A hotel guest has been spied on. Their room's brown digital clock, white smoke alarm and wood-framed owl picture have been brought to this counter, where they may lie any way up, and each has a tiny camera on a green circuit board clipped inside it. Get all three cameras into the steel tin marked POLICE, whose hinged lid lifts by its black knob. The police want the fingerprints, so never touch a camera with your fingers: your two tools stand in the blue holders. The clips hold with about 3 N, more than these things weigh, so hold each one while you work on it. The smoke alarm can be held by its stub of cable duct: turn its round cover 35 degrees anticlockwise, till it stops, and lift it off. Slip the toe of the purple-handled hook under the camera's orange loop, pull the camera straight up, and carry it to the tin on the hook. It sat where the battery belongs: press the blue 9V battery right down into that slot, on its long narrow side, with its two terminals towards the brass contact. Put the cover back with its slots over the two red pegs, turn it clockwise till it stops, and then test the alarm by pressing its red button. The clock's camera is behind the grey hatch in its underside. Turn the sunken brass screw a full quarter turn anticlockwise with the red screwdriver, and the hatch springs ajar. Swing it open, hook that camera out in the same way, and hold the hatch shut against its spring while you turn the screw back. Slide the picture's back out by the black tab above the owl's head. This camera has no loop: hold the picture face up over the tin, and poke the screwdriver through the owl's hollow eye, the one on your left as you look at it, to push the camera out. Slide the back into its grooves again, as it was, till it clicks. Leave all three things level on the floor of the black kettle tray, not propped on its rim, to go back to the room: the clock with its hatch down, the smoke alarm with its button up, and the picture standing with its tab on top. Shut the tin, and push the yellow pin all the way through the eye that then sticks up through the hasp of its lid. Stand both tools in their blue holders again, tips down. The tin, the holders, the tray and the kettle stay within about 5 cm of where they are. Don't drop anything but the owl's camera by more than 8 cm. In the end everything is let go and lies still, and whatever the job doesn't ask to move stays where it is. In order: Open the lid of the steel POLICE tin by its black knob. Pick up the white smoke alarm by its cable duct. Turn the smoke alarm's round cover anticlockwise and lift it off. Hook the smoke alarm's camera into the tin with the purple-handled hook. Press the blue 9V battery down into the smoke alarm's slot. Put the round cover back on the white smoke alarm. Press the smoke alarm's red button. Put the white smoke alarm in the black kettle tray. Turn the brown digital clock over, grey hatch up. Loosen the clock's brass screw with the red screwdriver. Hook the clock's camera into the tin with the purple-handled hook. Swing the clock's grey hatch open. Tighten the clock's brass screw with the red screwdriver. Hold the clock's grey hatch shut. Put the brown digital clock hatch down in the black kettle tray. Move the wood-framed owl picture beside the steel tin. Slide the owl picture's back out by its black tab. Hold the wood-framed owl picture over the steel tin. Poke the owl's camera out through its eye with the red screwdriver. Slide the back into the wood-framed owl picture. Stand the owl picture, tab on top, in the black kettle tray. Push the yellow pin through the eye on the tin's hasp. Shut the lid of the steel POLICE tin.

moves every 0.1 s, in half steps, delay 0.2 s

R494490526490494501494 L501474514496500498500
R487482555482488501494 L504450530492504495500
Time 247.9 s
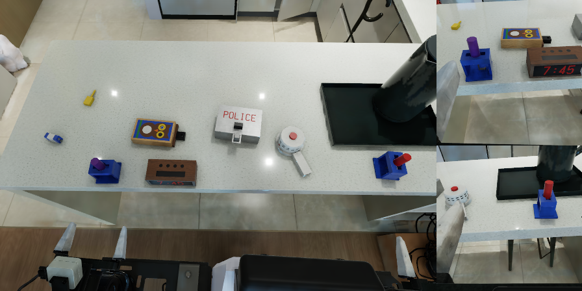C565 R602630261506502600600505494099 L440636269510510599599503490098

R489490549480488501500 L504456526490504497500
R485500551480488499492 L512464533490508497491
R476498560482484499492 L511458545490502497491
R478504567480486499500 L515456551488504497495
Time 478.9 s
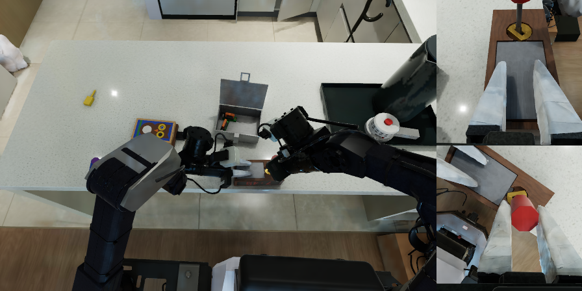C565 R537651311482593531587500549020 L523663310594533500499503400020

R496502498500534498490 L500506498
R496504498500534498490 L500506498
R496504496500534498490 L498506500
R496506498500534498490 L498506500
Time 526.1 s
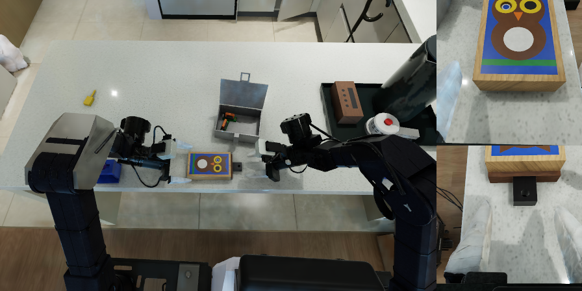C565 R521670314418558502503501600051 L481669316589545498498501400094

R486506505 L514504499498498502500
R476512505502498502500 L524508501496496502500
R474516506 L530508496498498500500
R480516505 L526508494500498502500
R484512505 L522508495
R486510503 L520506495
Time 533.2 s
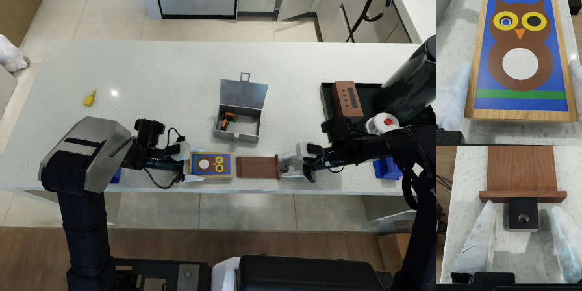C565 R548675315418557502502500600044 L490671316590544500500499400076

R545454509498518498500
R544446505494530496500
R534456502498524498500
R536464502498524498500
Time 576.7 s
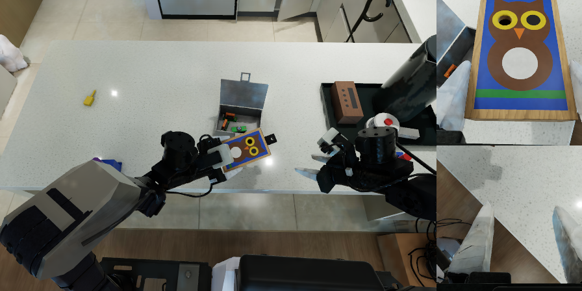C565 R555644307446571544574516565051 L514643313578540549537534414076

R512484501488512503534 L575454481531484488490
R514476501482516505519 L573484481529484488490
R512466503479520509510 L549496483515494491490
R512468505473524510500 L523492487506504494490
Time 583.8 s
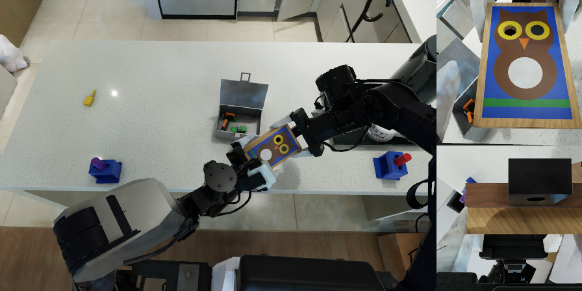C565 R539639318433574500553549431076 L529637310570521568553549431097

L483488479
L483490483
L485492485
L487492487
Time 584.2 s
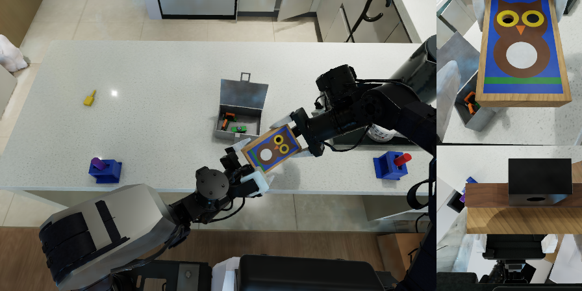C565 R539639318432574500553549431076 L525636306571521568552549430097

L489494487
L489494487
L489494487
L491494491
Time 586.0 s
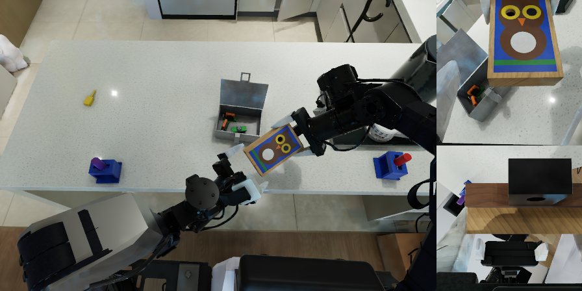C565 R542640320437577503557549434076 L521634302571521568552549430097

R541496513515496481490 L486514559496490504500
R535496512513498483490 L482520559494490504495
R539498514515496481490 L478526565492490506495
R545498515515496481490 L473526574492488506500
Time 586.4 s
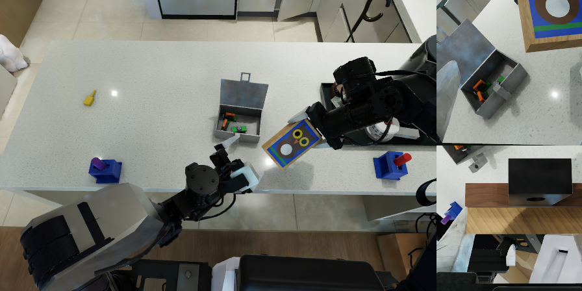C565 R553639324450585513567548443076 L519637310567525570554549431097

R547498515515496479490 L468526572492488504500
R547498513517496479490 L464526572490488505500
R543498513515496479490 L464526570490488505500
R545498515515496479490 L460524569492488504493
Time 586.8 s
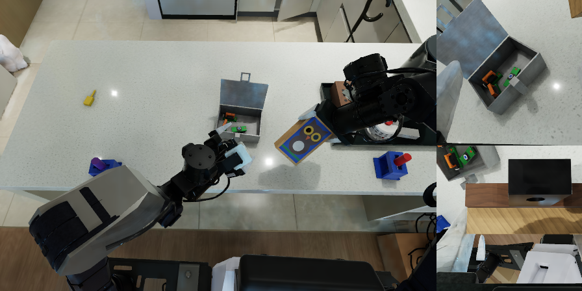C565 R561638327461590521575544451076 L515641322562531573557547432093

R545500515517496479490 L456524569492488504493
R545498515517498481490 L454524567490488505500
R545496515517496481490 L452522563490488503500
R545500517517496479490 L448522561492488502500
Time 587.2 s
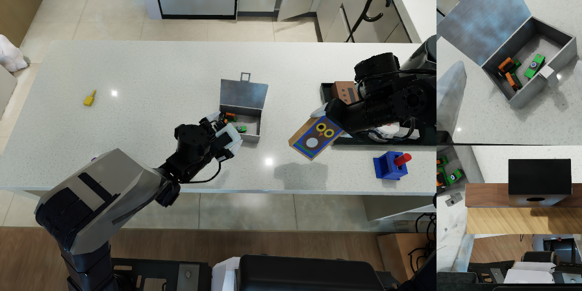C565 R571638330474591531583538459076 L507646335555538575560544434087

R545498515517498479490 L448524559492488502500
R545498513517496479490 L445524557490488503494
R547498515517496479490 L441524558490488501494
R545498517517498481490 L441522556492488500500
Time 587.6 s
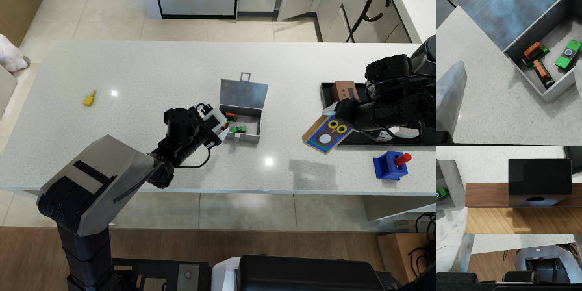C565 R578638333484590540589531466076 L499649344550542576564542435085

R545502515517496481490 L437522552490488501500
R547506515517496479490 L435522548490488501500
R547506515515498479490 L435518548492488500500
R545514515515498479490 L433522544492488498494
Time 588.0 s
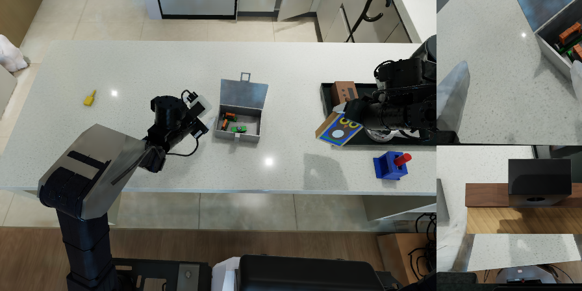C565 R587638337494586551594522473076 L489653353544547576568538437081

R547518517517496479490 L430522542490488499494
R547520515517498479490 L428522541490488499500
R547528513517498479490 L428518539492488498500
R547532513517496479490 L426518537492488497500
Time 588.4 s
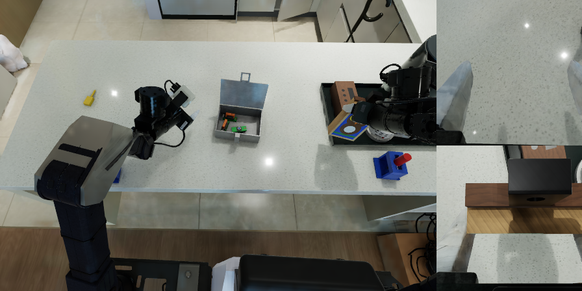C565 R597640341506579562597510478076 L475656362539551577573533441076

R547532513515498479490 L426518535492488497500
R530520506509502487490 L424518531492488497494
R510510501 L422518527490488497494
L422518527492488497500
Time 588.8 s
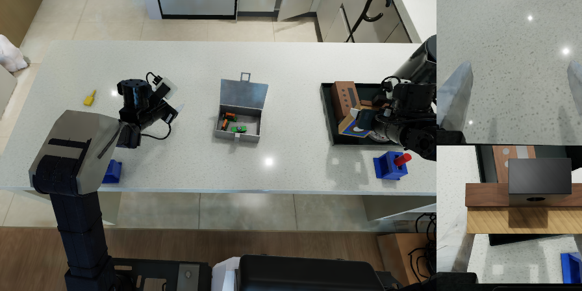C565 R604645343513571569598501481076 L463659368535555576578529444073

L421516525492488497500
L419518519492488497500
L419516517492488497500
L419514515494488494494
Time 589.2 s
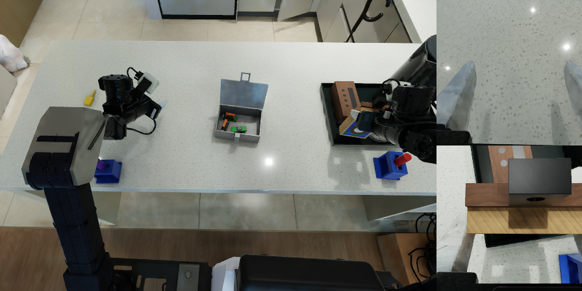C565 R604646343514571569598500480076 L449662372531558575582524448070

L417514513494488494494
L419516511492486495500
L416514507492486495500
L418514505494488494500
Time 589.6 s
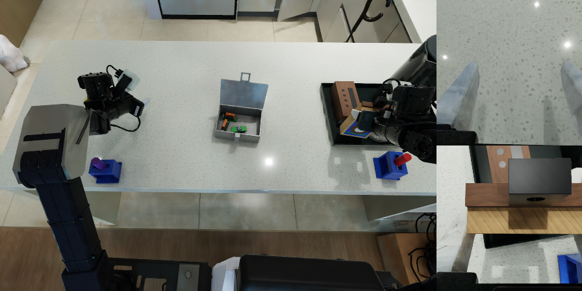C565 R605646343514571569598500480076 L437663374528560575586519453065

L418512503494488494500
L418514499494488492495
L416512497496488492495
L416512495496486494500
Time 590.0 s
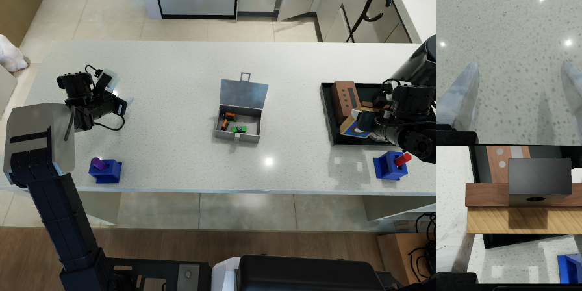C565 R605646343514571569598500480076 L421665374525563574590513459063

L415512493494486494500
L419512489494488492500
L423510489496488492500
L445508491498492494500
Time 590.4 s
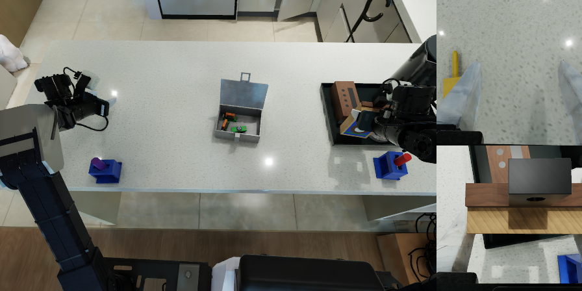C565 R605646343514571569598500480076 L407667373522564573594507466060

L457506493498494496494
L461506492498494496494
L459506490498494496500
L463506490498494496500
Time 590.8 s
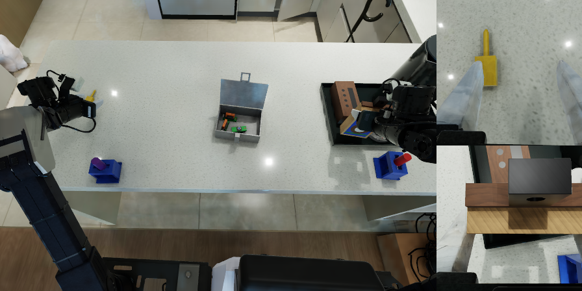C565 R605646343514571569598500480076 L399668372520565573595504470055

L469506492
L476506495500496498500
L476506495
L478506495498496496500
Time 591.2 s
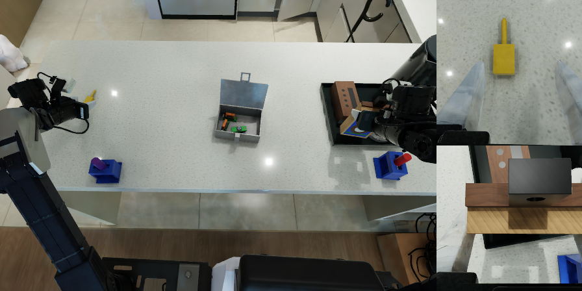C565 R605646343514571569598500480076 L394668370519565573596502473055

L478504493
L480502495
L486504497
L490504499
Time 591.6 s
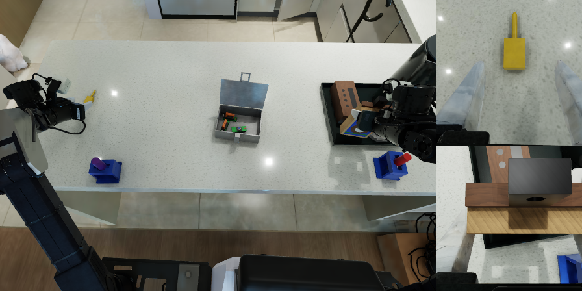C565 R605646343514571569598500480076 L391668370519565573597501474055

L494504498
L494504496
L494504496
L492502498
L494502498
hold
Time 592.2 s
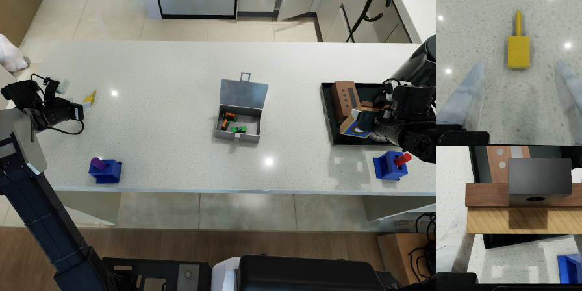C565 R605646343514571569598500480076 L390668370519565573597500475055

hold
hold
R498514502
R498524504
R498530502
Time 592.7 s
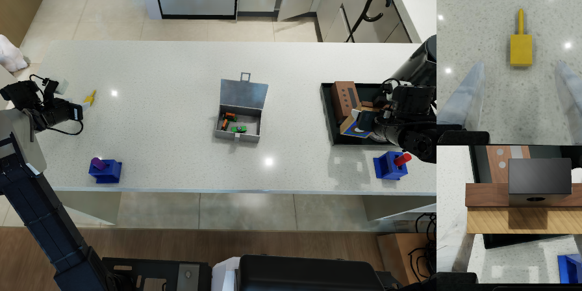C565 R605646343514570570598500480076 L390669370519565573597500475055

R498528498
R498524498
R500518500500498498490
R500514498
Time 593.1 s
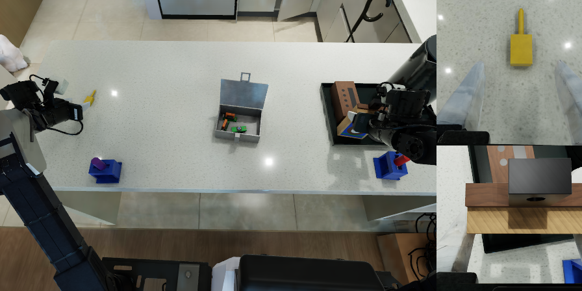C565 R604650344514570570598500480076 L390669369519565573597500475055

R502516496
R502518496
R502516496
R502510496
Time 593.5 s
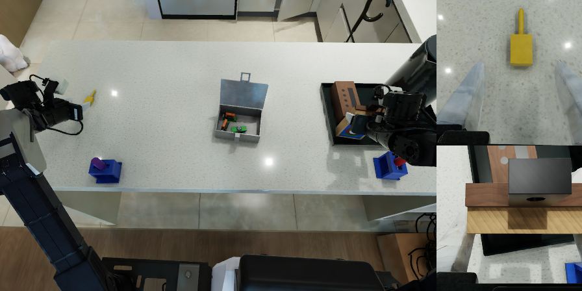C565 R604652344514570570598500481076 L390669369519565573597500475055

R502508496
R502508496
R502508496
R502508496
R502506498
R502504498
hold
R500502498500500500520 L507512512
R500502498500500500520 L514524525
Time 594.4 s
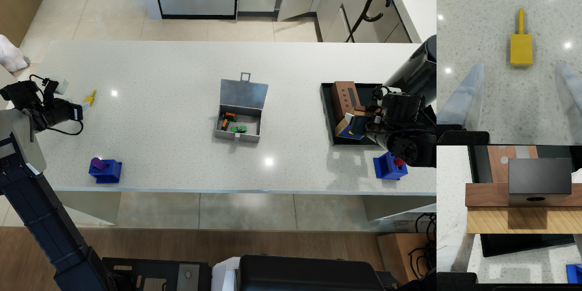C565 R604652344514569571598500481076 L390669369519565573597500475055

R497482476498500500518 L516530529
R491460456 L520528529
R492458460 L513516521
R478452469504500500500 L511512519
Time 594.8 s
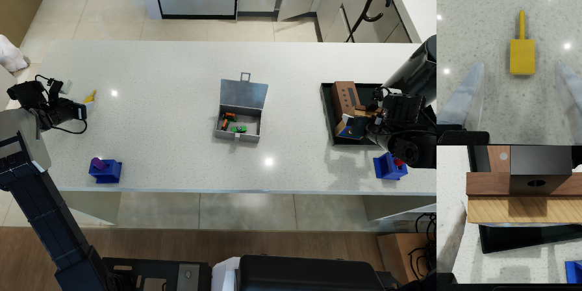C565 R604651342514570570598499481095 L391673373519565573597499475055

R470452468504502500500 L511512521
R468452474 L511512519
R473462490506498502472 L511510511500502500460
R478478501504500500472 L506506504500500500460
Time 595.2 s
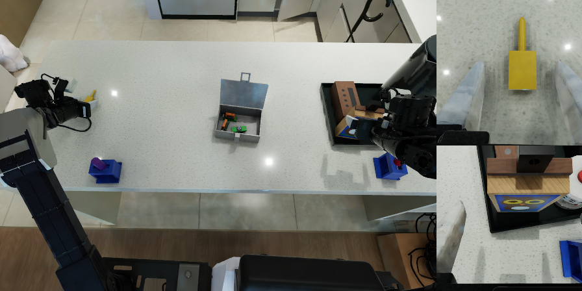C565 R600642336515569571598499480096 L392675376519565574597500475055

R465476510506500500466 L508506502498500500460
R451470515508498500480 L508504502498500500479
R435474520510498499490 L508502502498502500480
R427484523510498499500 L508504502498502498480
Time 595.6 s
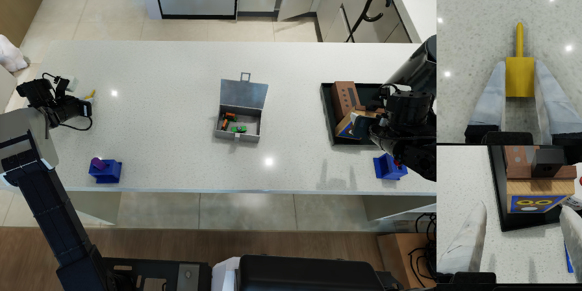C565 R595637336516566574598499480056 L392675377519564574597500475021

R423490525512496499500 L506504502
R423492525512496499500 L504506500
R423492525512498499500 L504504498
R421492525514498499500 L502502500
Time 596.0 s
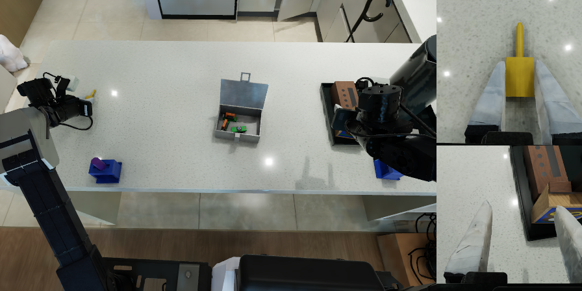C565 R582634340516560579598499481051 L392675378519565574597500474021

R421492525514498499500
R421494525512498499500
R421492525512498499500
R421492525514496499500
